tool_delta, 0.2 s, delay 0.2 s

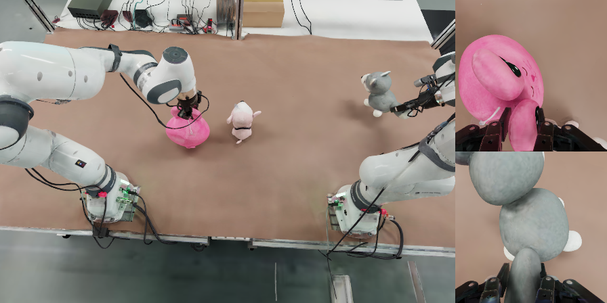R 787 917 634, -33 91 27, 88 19 44, 39. L -136 858 566, 5 99 9, 49 -11 87, 33. Camera 1064, 1 91 41, 100 -1 0

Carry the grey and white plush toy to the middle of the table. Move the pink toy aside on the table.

R539462524504498483462 L475466515498498509467
